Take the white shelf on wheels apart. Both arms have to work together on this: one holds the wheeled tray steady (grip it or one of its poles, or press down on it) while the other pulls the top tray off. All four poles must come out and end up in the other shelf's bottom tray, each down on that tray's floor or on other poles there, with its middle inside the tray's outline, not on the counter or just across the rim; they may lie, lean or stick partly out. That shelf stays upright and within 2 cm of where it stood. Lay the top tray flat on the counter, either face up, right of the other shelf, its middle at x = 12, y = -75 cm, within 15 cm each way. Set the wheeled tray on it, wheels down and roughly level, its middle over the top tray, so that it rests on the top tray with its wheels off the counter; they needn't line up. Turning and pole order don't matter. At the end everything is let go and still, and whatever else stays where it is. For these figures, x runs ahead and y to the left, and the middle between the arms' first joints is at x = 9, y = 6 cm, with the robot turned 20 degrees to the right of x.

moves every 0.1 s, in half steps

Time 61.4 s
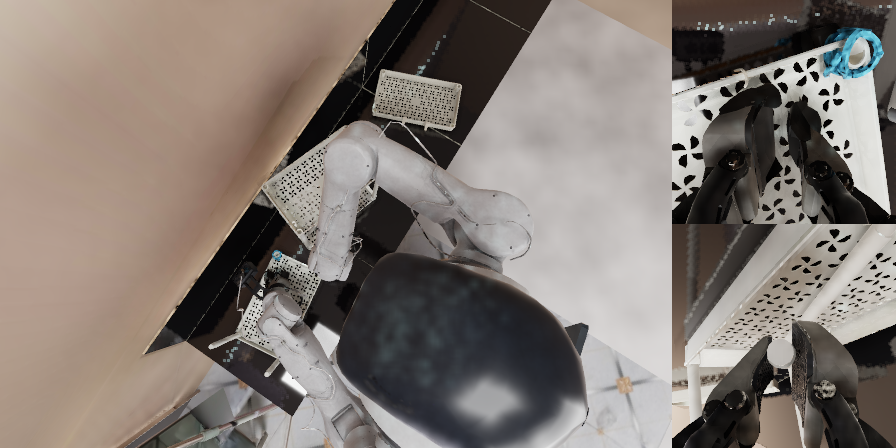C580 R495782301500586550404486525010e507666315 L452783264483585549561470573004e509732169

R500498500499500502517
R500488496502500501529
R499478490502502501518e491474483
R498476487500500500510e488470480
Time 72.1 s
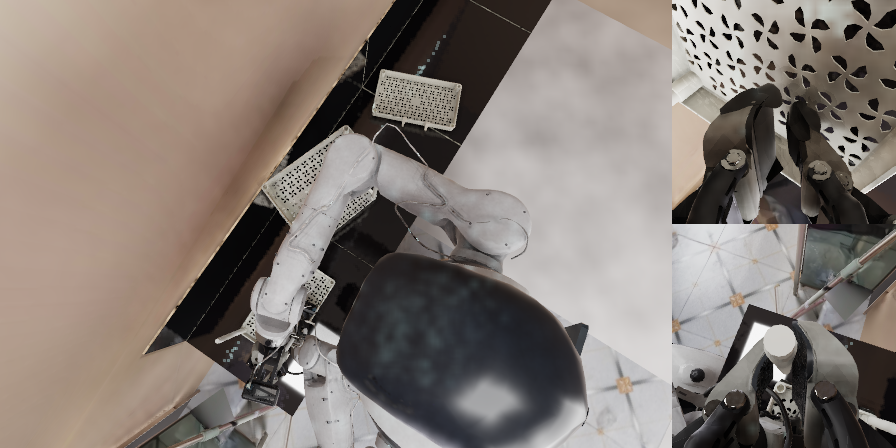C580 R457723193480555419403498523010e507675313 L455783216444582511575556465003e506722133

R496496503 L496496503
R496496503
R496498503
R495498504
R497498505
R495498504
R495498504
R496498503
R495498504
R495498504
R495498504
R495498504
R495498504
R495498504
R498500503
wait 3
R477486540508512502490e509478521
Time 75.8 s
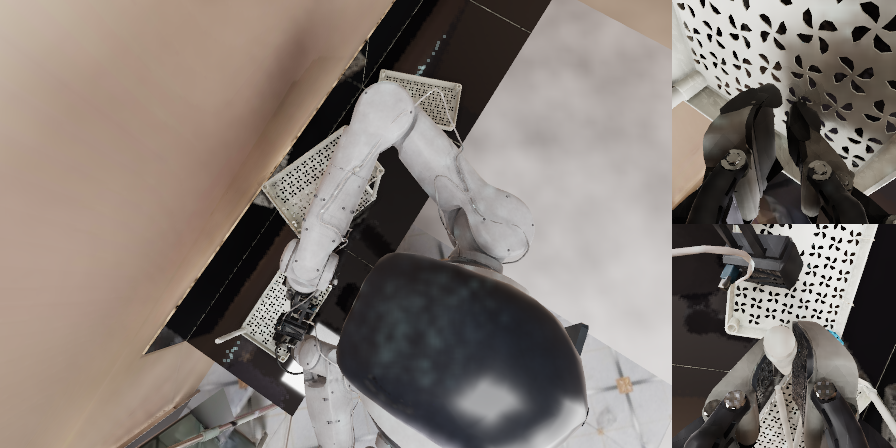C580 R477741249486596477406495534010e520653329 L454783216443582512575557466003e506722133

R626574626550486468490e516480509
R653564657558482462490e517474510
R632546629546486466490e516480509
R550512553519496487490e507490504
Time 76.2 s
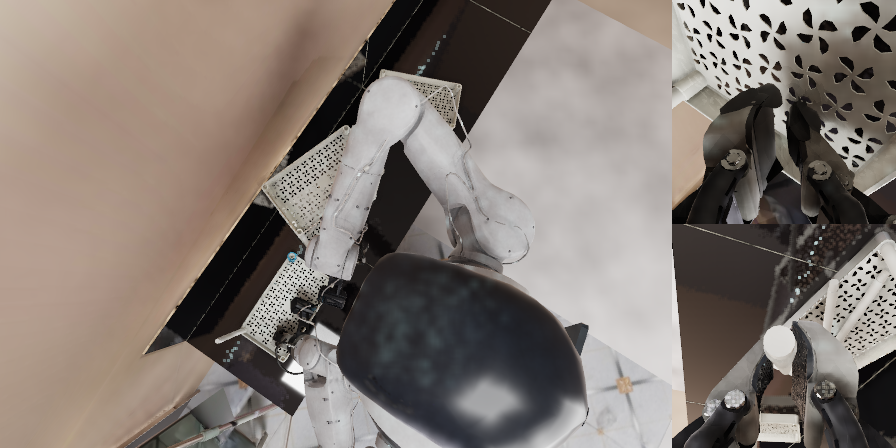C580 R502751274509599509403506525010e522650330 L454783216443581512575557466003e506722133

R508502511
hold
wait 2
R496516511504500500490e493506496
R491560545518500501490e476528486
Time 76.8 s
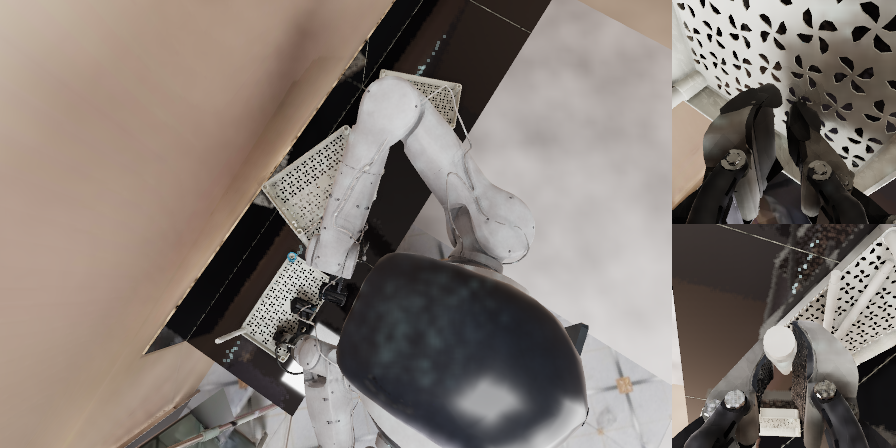C580 R501754277508599513403504526010e521651330 L454783216443581512575557466003e506722133

R491610582536498502490e457558471
R503638605547492501490e446578458
R510634604547486501490e450584454
R512610589540482502490e463576456
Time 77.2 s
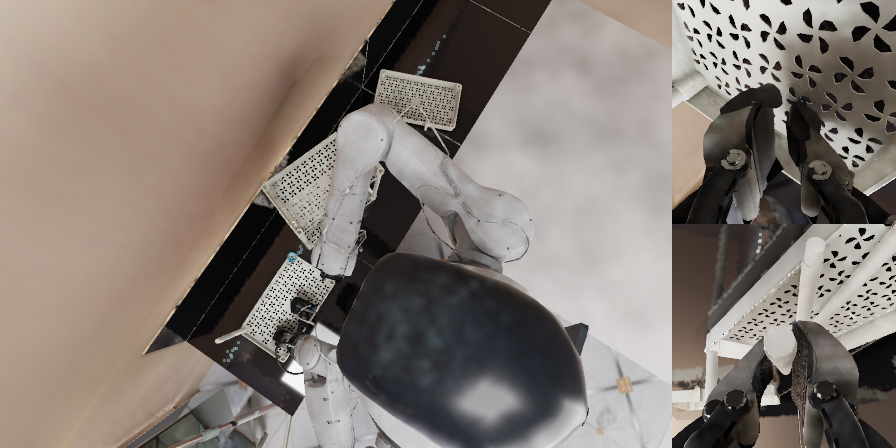C580 R500778298502591542402493520010e514664323 L454783216443581512575557466003e506722133

R509570553527486501490e476552468
R506528517512492500490e489524482
R499506497
R496500495
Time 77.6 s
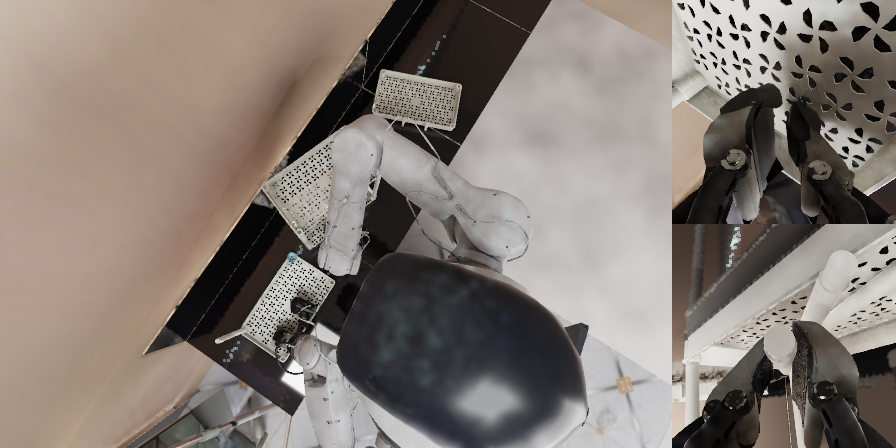C580 R501784304500587550402492515010e511670321 L454783216443581512575557466003e506722133

R497500496
R497500496
R498500495
R497500494
R496500495
R498500495
R498500495
R497500494
R496500495
R498500495
R498500495
R498500495500498500517
R497500494500498500517
R497490489500498500529
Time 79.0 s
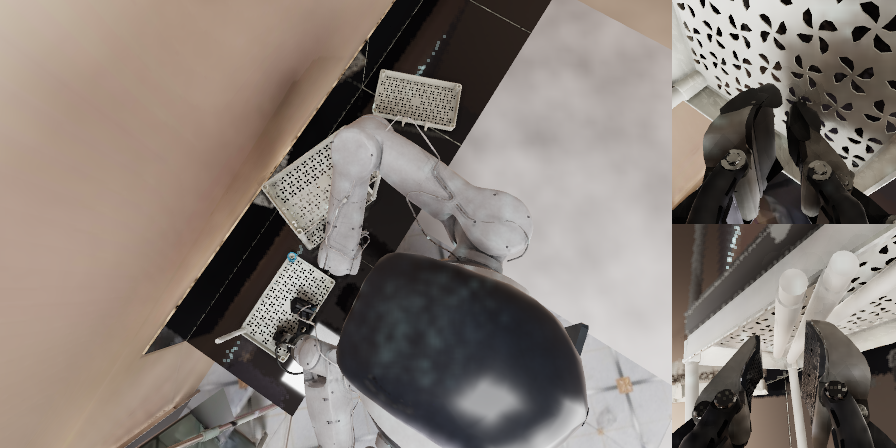C580 R501784304501587550402492515027e511669320 L454783216443581512575557466003e506722133

R498478483500498500518e483470477
R496478482499498502510e479464472
R492486489
R496496495
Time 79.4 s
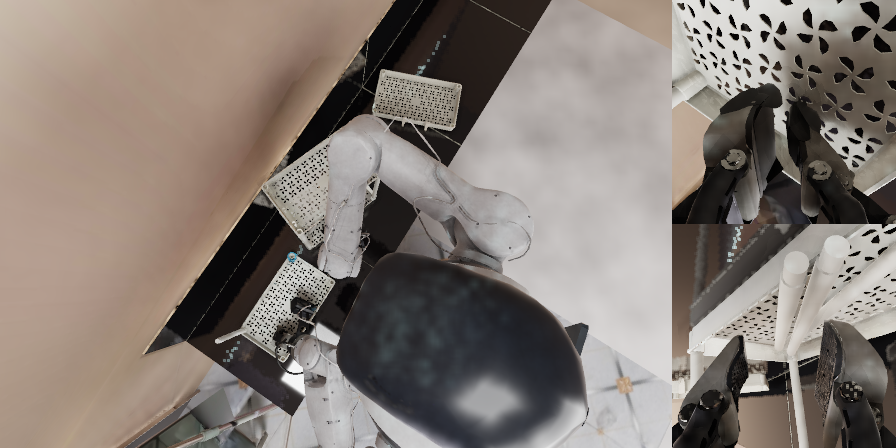C580 R501781302500587549402492516041e509665318 L454783216443581512575557466003e506722133

R497500494
R497500494
R498500495
R498500495
R496500495
R496500495
R498500495
R498500495
R496500495
R496500495
R497500494
R497500494 L475490511504498505500e494504510
R498500495 L424472533511492513500e484512528
R498500495 L409466539514488515500e480514535
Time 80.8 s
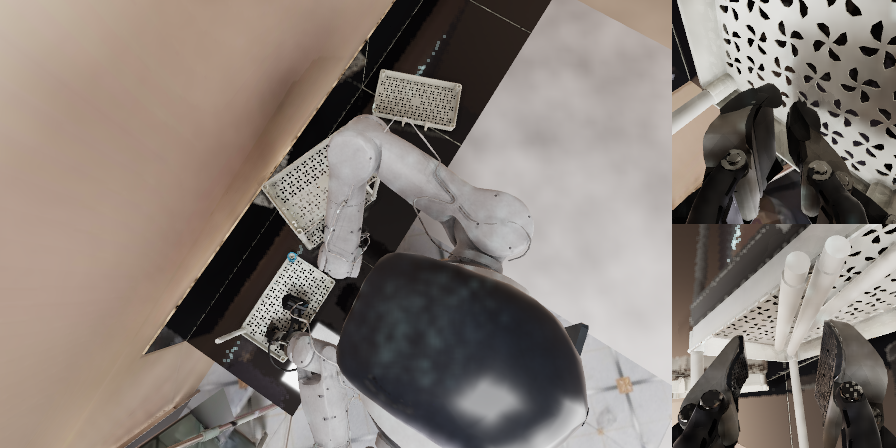C580 R501781302500587549402492515041e509665318 L446780220439578513573562471003e505723135

R496500495 L449478522508494509500e488508521
R496500495 L487496507
R497500494
R497500494
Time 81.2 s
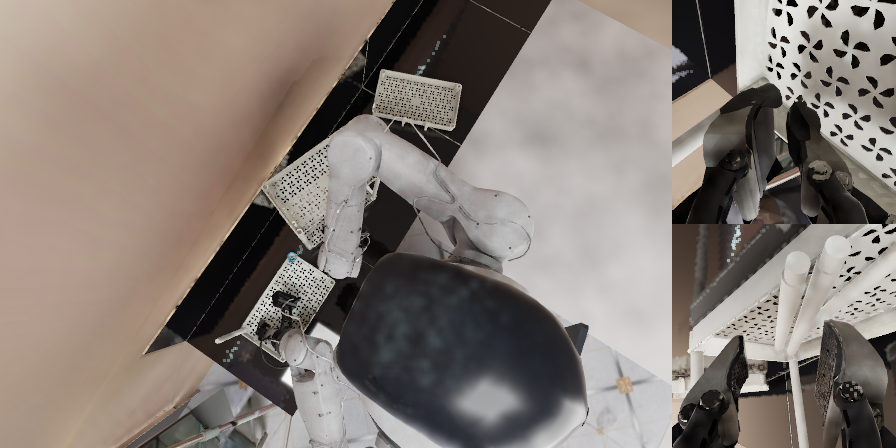C580 R501781302500587549402492515041e509665318 L442778221436576514571565474003e503724137

R498500495
R497500496
R496500495
R497500494
R497500494
R497500494
R498500495
R498500495
R497500496
R497500496
R497500496 L495510502501500498500e496500503
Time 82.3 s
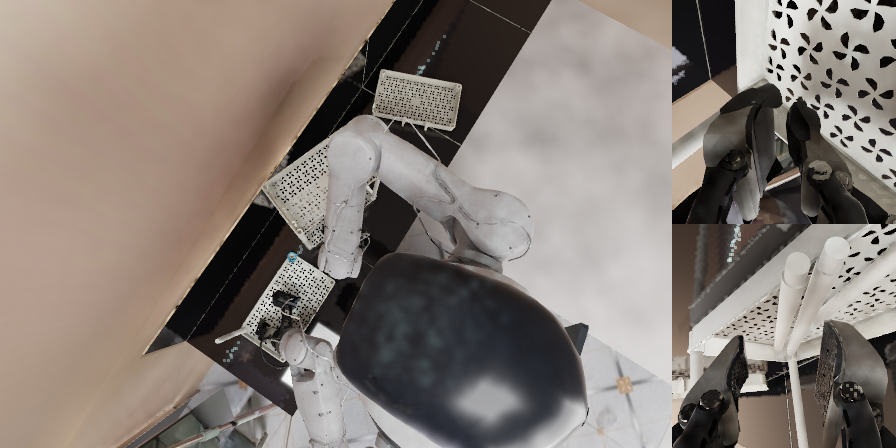C580 R501781301500587550402492515041e509665317 L442778222436576514571565474003e503724137

R497500496 L481528501501498494500e489500508
R497500496 L478530499501498494500e488500509
L483514497e494500503
L494504499
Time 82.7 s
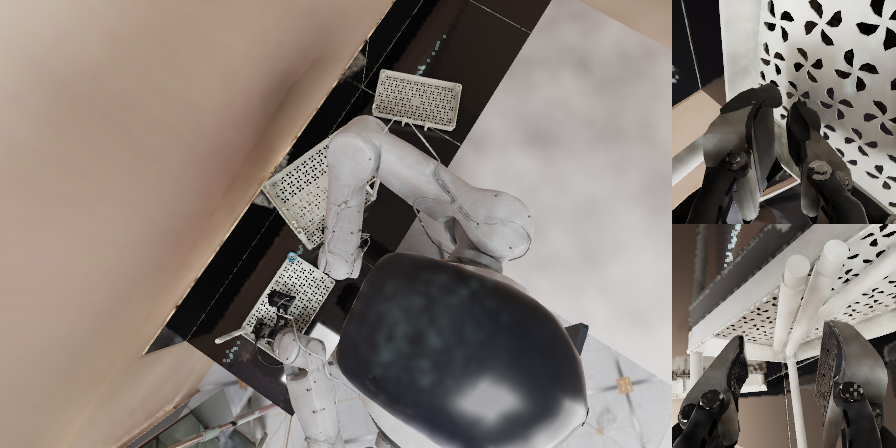C580 R501781301500587549401492515041e509665317 L439783222439578514573563474003e502724139

hold
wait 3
R501500482493506501500e503500506
R500496438470522504500e516498525
R489482386446542511500e536496550
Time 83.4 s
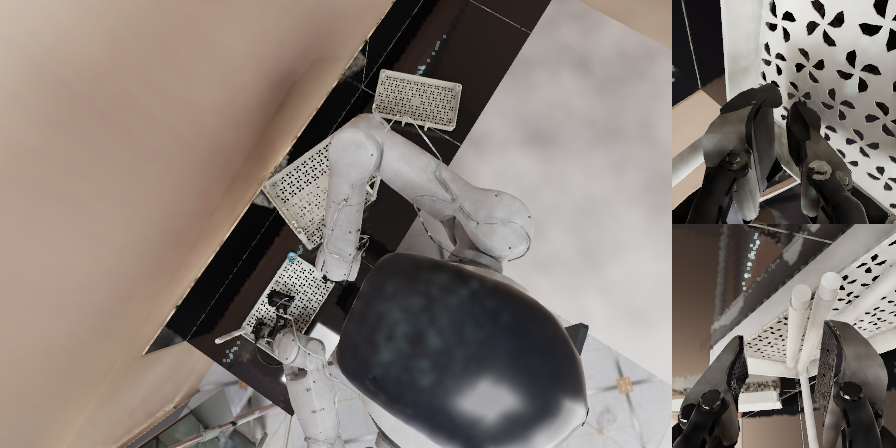C580 R500780291503593536404493526041e511664320 L438783222439578515574563475003e501724139

R463450353428556517500e554494567
R429410341417562525500e566492574
R401372362419564530500e574492572
R394352399430558531500e574494564
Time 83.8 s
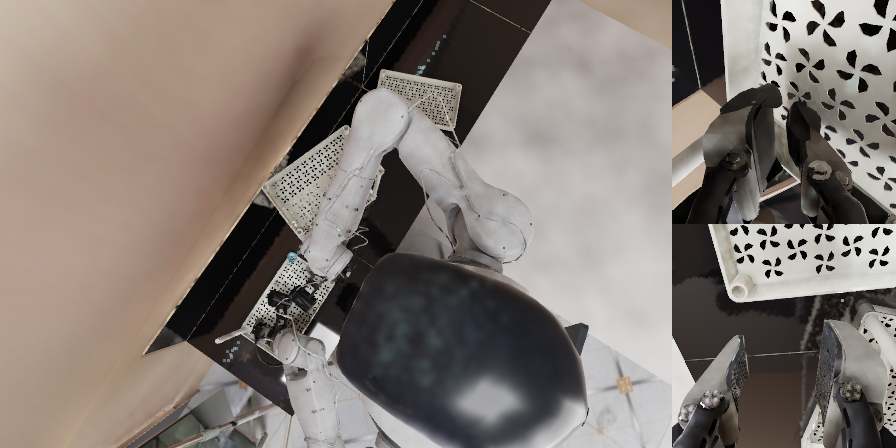C580 R486761260489598481425504566041e523663333 L438783222439578515574563475003e501724139

R407364441448544528500e562496549
R440408473469526519500e541498530
R475460495487512507500e520500514
R497492505
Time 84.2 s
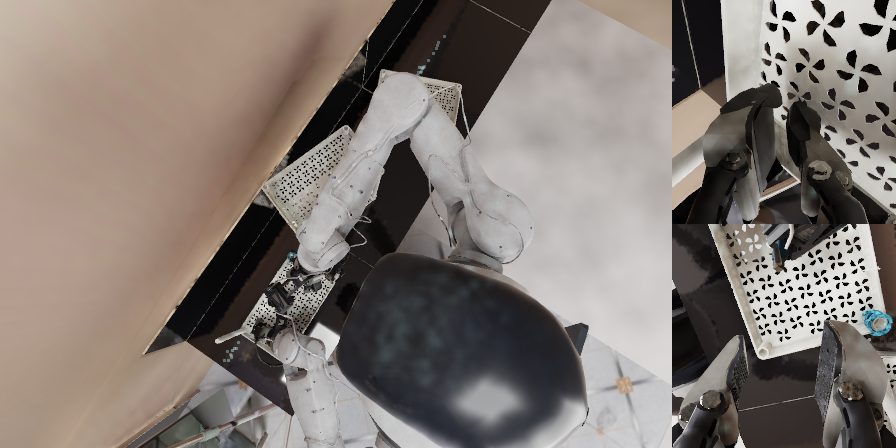C580 R475746253475590465435511575041e530662338 L438783222439578515574563475003e501724139

R501500507
R501502507
R501502507
R501502507
R501502507
R501500507
R502500505
hold
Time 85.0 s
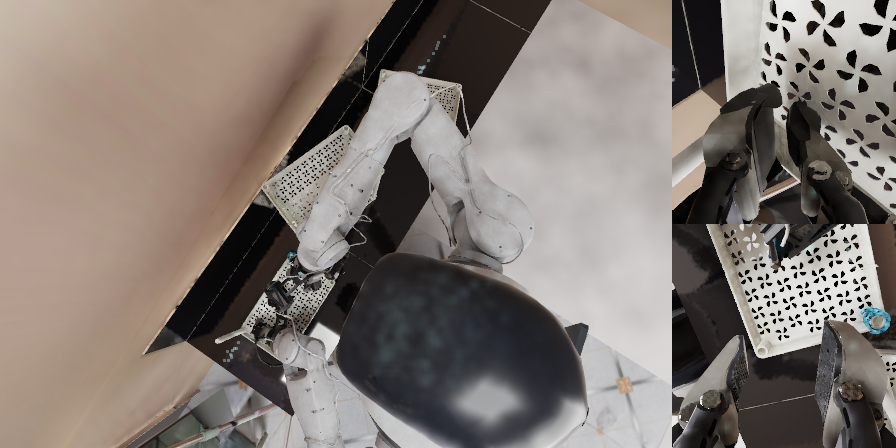C580 R475746254475590465436511576041e530663338 L438783222439578515574563475003e501724139

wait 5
R486502492498500503500e493504496
R447504475496498511500e471514482
R400506449493496521500e445526460
R371506419489496528500e426538440
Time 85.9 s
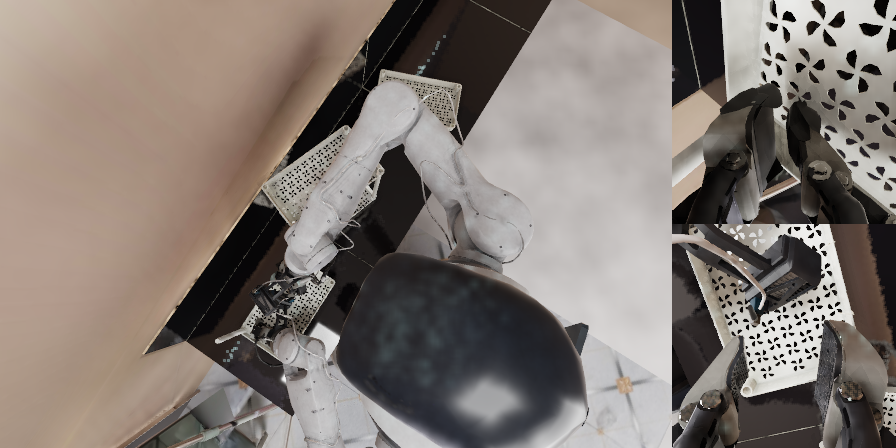C580 R461746248465586462435507575041e524666333 L438783222439578515574563475003e501724139

R361502397487496532500e420548425
R369496383485496531500e425552417
R389490383483496527500e437550416
R416490400486496522500e455540429
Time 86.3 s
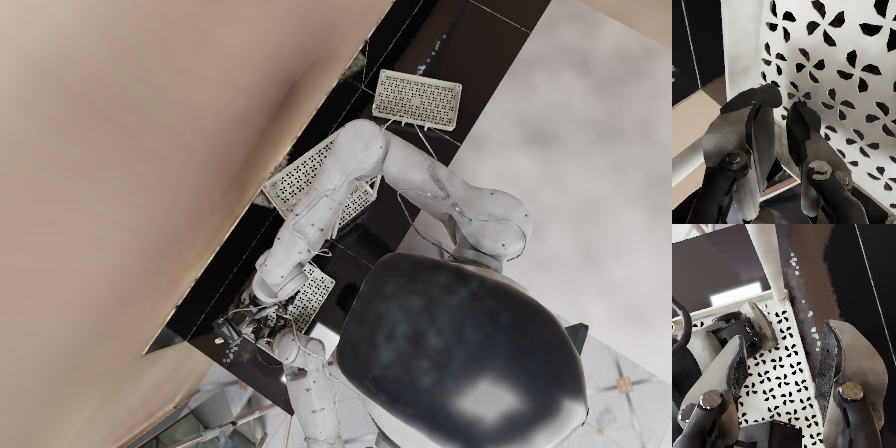C580 R435745228449572453433501574041e511675320 L438783222439578515574563475003e501724139

R450494433490496513500e472526452
R483496465495498504500e488512477
R497498485
R501498489
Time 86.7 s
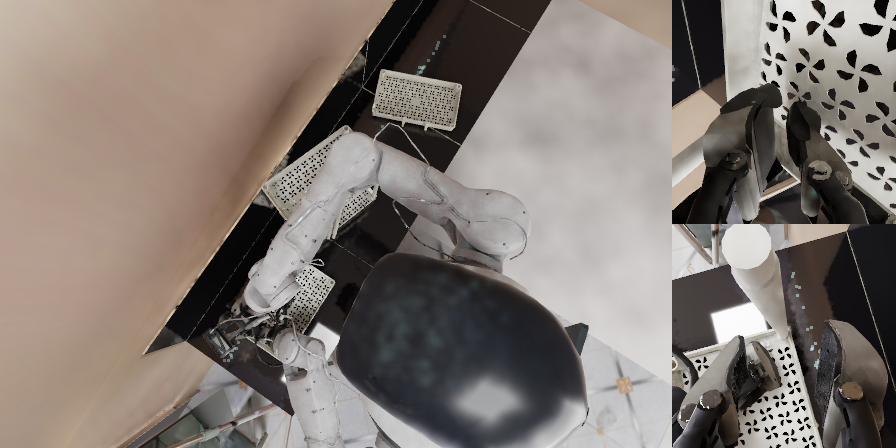C580 R431744223447569450432501574041e509678315 L438783222439578515574563475003e501724139

R501500489
R501500489
R503500490
R503498490
R501498489
R501498489
R503498490
R503498490
R501498489
R500500491
R501500489
R495508484502498501485 L502504501
R489516478502498501485 L502508501
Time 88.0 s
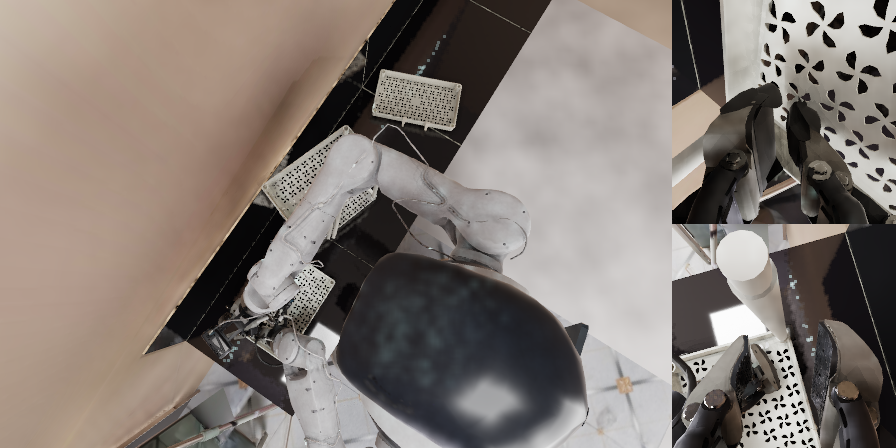C580 R430745222446569451433500574032e508678314 L438783222439578515574563475003e501724139

R489520475500498500490 L503510499
R489520475 L503512499
R487520474 L502512501
R492516477 L503510499
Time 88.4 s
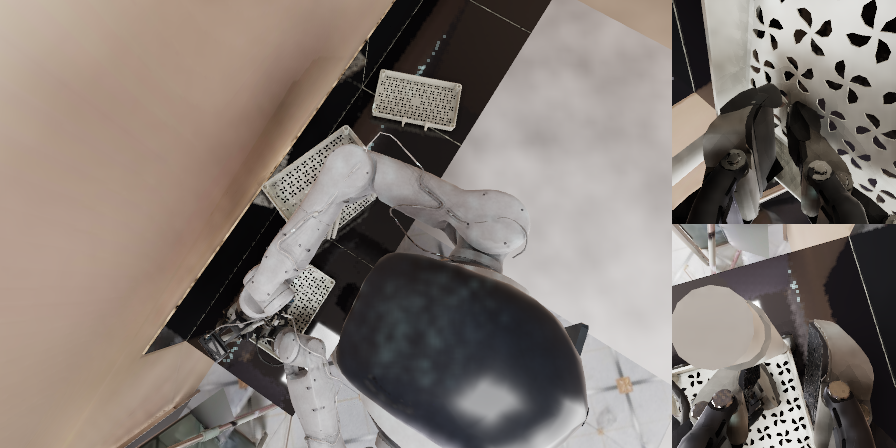C580 R427749219447569451433501574027e507680310 L438785222439578515574563475003e502724139

R498506483499498502473 L507514495497502498500
R501500487499498502473 L514520492495502497500
R501498489499498502485 L517522491496502495500
R501498489499498502490 L520526488494502494505
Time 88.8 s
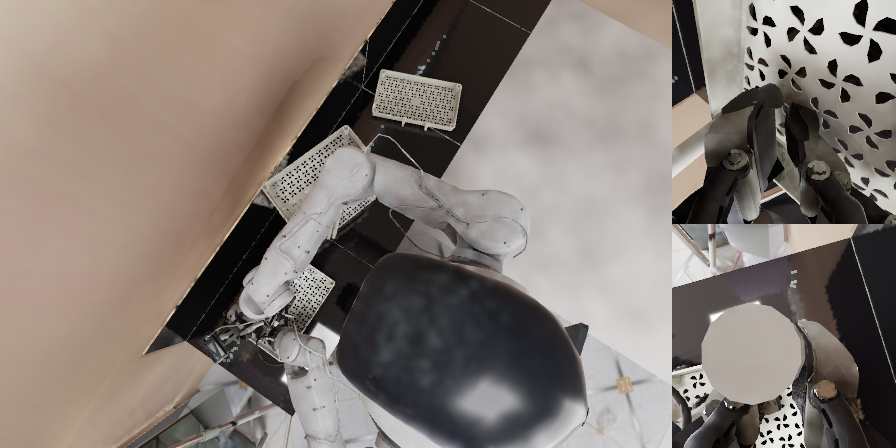C580 R427750219447569451433501574010e506681309 L438786222438577514573563474002e502724139

R501498489499498502490 L525532484493502492505
R498486487499498502490 L525532484493502492505
R494474485498498503490 L524530486493502492505
R492464482497498505490 L524530486495502493506
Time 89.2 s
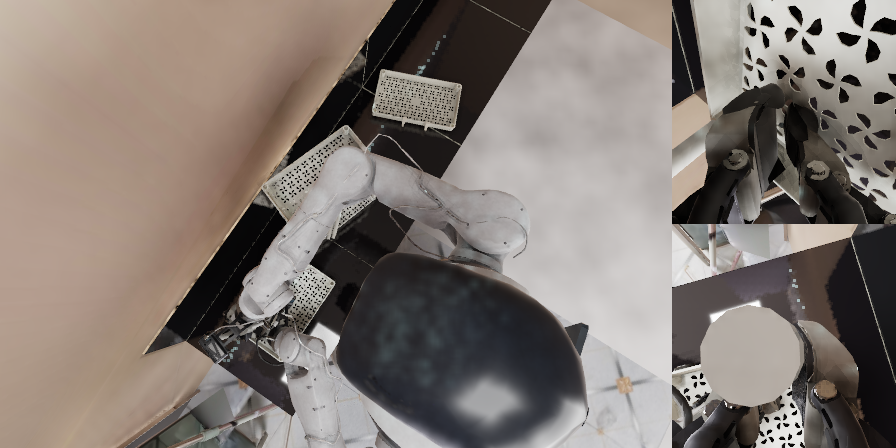C580 R427750219447569451433501574010e506681309 L439786222439578514573563474001e502724139

R488456480495498509490 L524530486495502493506
R485450478494498510490 L522528485493502492506
R483446477492498509490 L522528485492502493506
R488462484496498507490 L524528486495502493506
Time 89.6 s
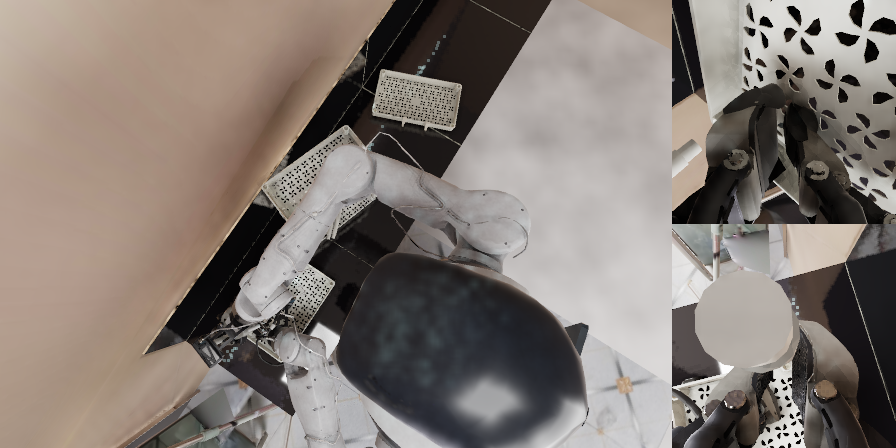C580 R424743217444565449432500574010e506679309 L438786222439578514573563474000e502724139

R495476488 L517520491496502495507
R495476488498498503490 L509510496499500497507
R496478486 L508508498499500497506
R500486488 L507506499499500497506
